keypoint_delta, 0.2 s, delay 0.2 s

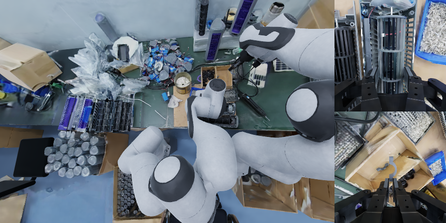R 280 769 452, -39 92 -4, -65 -31 -69, 6. L 127 861 239, 0 100 0, 13 0 99, 39. Camera 939, -17 96 23, 98 17 0

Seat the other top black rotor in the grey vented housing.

R496499491491497494498499504 L499501500501500515497499485
